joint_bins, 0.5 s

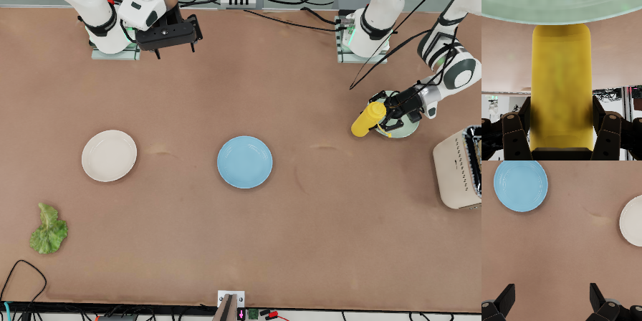R joints 21 -11 25 -114 4 104 30, 345 -152 396, 0 0 -100, 24 -97 0, 88. L joints 14 14 10 -154 -83 113 -14, 387 462 94, 32 -84 -44, 93 36 -1, 62. Camera 861 29 1058, -32 -1 -95, -2 100 0

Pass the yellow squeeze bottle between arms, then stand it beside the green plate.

128 128 128 128 128 128 128 255 128 133 128 130 127 128 131 61
